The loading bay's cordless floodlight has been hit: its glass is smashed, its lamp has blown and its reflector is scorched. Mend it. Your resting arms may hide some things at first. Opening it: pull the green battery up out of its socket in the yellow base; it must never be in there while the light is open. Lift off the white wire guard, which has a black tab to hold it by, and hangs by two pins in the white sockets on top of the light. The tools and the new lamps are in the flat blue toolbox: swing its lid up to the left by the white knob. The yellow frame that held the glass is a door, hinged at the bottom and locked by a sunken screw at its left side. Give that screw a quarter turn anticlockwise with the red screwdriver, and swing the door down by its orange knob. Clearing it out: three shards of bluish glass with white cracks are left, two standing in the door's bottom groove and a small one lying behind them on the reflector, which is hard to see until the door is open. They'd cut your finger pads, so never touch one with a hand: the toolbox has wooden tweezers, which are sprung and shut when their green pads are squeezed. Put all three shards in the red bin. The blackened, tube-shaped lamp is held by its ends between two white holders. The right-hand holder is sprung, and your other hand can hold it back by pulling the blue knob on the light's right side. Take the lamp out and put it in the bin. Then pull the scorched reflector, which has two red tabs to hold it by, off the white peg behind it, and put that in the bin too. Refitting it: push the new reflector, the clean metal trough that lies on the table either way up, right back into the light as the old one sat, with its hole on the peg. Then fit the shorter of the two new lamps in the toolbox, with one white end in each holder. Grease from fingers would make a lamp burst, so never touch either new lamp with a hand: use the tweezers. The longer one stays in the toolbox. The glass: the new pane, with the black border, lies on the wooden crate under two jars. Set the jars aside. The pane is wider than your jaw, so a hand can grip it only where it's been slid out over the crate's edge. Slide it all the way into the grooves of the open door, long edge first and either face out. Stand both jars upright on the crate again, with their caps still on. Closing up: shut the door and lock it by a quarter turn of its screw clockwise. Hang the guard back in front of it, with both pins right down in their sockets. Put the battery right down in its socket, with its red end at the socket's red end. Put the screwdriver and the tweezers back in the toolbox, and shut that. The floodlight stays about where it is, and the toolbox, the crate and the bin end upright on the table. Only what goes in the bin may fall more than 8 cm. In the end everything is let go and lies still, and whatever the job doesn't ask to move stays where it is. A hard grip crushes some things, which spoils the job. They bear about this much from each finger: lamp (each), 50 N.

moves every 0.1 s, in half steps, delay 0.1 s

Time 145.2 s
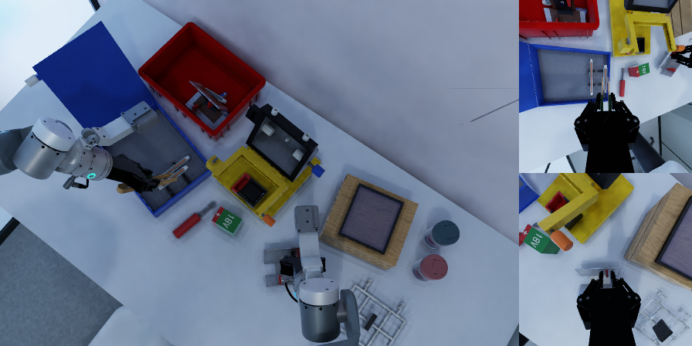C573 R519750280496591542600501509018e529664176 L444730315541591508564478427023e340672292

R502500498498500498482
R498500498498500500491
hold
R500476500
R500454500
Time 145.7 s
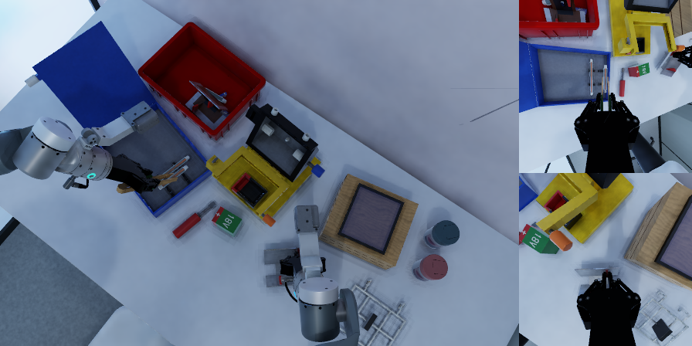C573 R519750279496592540600501509005e529663176 L444730315541591508564478427023e340672292

R504428506
R504418504
R504444504
R504476506
R502496500
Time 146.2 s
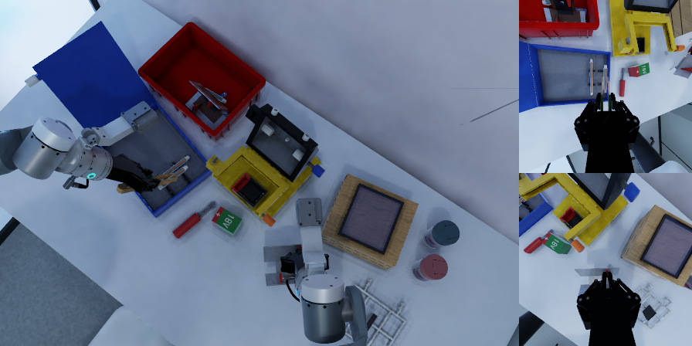C573 R519737280496591541600501509005e529658173 L444730315541591508564478427023e340672292

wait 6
R488468506510506498496
R477438515520514493496
R465420523528518491496
R463418528532520491496
R465428531532520491496
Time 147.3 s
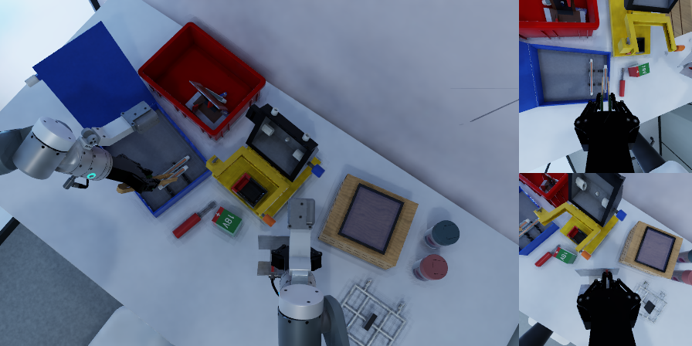C573 R514722284508583556600494494005e530658171 L444730315541591508564478427023e340672292

R467436535530520491496
R470450539530520491496
R470462543530520491496
R472476545528520491496
R474482549528520491496
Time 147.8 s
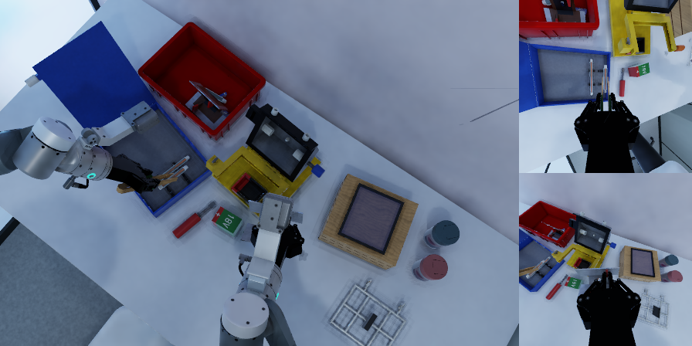C573 R510708295530562572595489471005e528661177 L444730315541591508564478427023e340672292

R478494551528520493496
R480502553528520493496
R484514553528522491496
R484520555528522491496
R484530555528522493496
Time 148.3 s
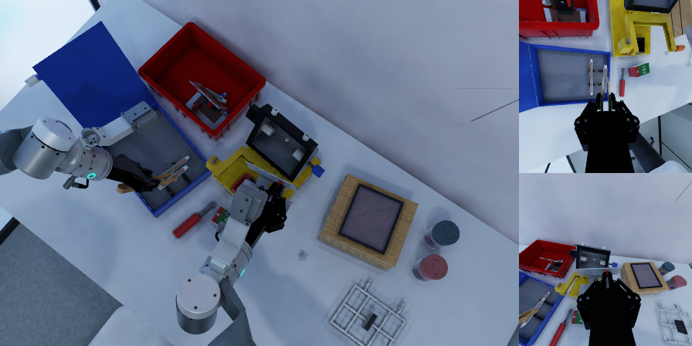C573 R507706309550537578586492449005e522669193 L444730315541591508564478427023e340672292

R488532555526520493496
R491528532514512495496
R495526528512510496496
R499522532514512495496
R495528530512510496496
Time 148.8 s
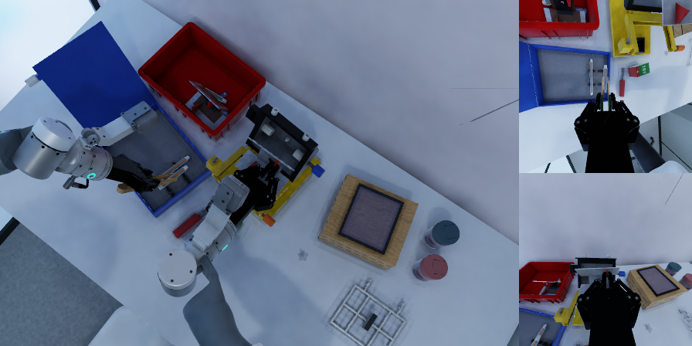C573 R506710319562520576578498437005e512678206 L444730315541591508564478427023e340672292

R497518520508506498496
R503518514e482528507
R506514512502502500496e488526500
R506518510
R502514510
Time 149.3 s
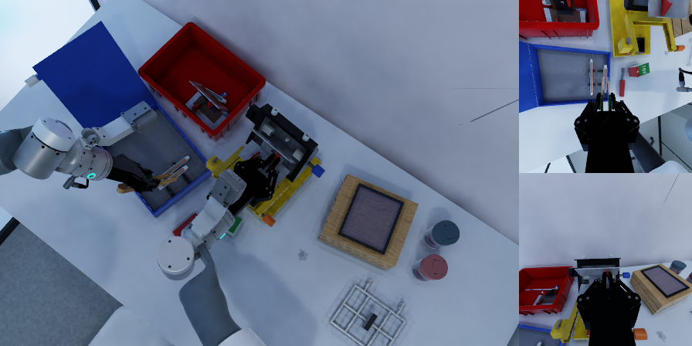C573 R507714323565517574575499434005e507683209 L444730315541591508564478427023e340672292

R504510510
R504510510
R502510510502500500496
R498506506e492518498
R496504502e496516496
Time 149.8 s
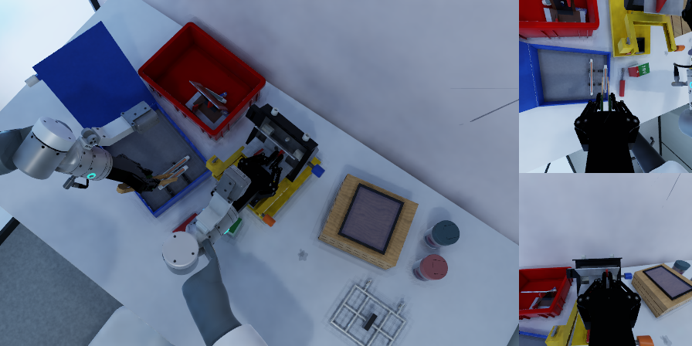C573 R509715325565515574575500434005e506685210 L444730315541591508564478427023e340672292

R498506500
R498504500
hold
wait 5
R511512514
R519522523500500498496
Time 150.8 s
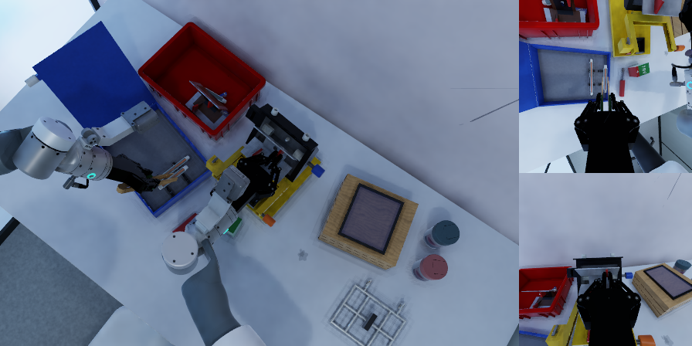C573 R509717326565516575576500435005e505687210 L444730315541591508564478427023e340672292

R519518515
R515516513
R513514513
R512516512e486520501
R510512510e488520500
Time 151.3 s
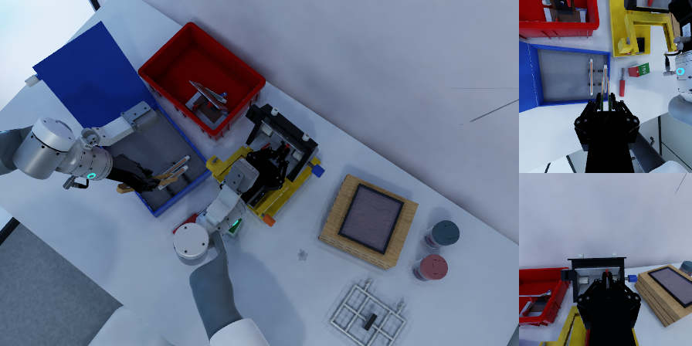C573 R513720330565515575576499435005e502688211 L444730315541591508564478427023e340672292

R510514508
R508510510
R506508508
R506506506
R506506506
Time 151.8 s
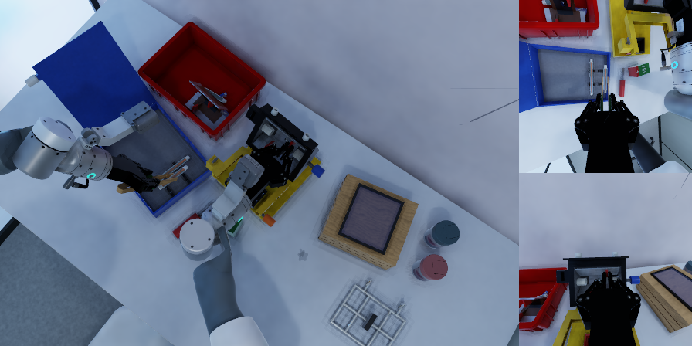C573 R515723332565515574575499434005e500691212 L444730315541591508564478427023e340672292

R504504504
hold
hold
hold
R500502500500502500529
R500502500500502500529
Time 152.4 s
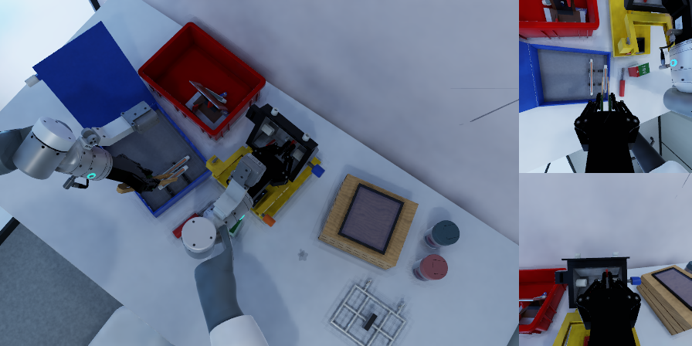C573 R515723333565515574575499434010e500691212 L444730315541591508564478427023e340672292

R500500500500500500523
R502500500500500500506
hold
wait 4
R481482481 L506478496508508500490
R466464461 L512456492516516497490
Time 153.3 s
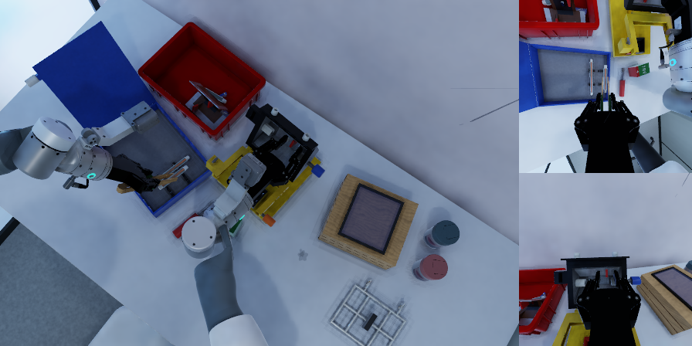C573 R514723331566516573574499433032e500691211 L444729315541591509563479425023e340672292

R466464461504500512500 L522440493524524497490
R477472465509502522500 L524438493526526497490
R493486474513504529500e515524469 L532444493526528495490
R503502482515504533500e509534468 L532452495528528495490
R509514480516506537500 L532464497526528497490e510482506
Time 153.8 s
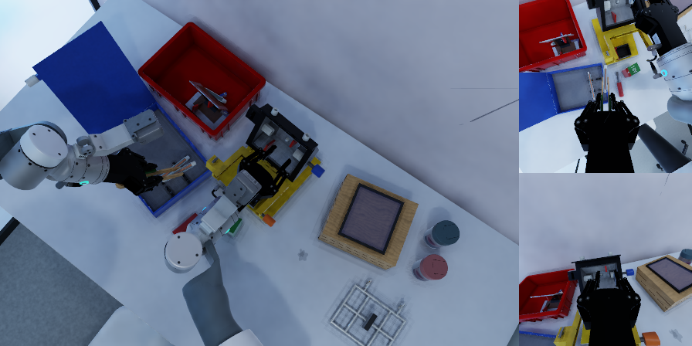C573 R509717324564522574571519433032e505692206 L450715314546586520544497410023e341669293

R509510480513506535500 L534470497526528497490e510478508
R509506482513504535500 L534476501526528497490
R509504482515504535500 L536482501526528497490
R511506482515506533500e503532466 L536492503526526497490
R511506482515506533500e501534466 L536498501524526497490e508478506
